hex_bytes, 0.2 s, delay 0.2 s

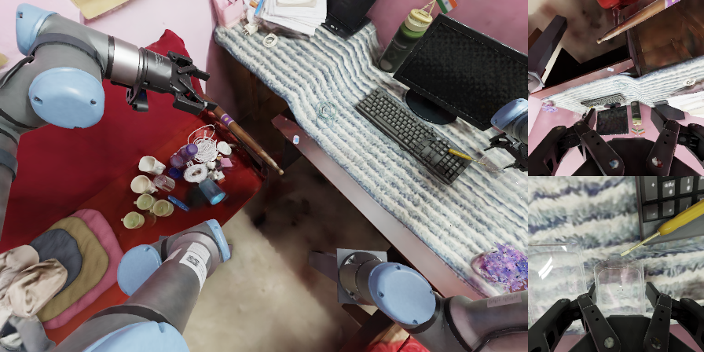R 813 732 288, 8 100 5, -51 0 86, 76. L -146 442 363, 68 70 19, -27 0 96, 88. Camera 1074, -3 95 30, 100 3 0

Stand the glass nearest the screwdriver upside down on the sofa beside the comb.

8008008068008008001F7800800800800800800010
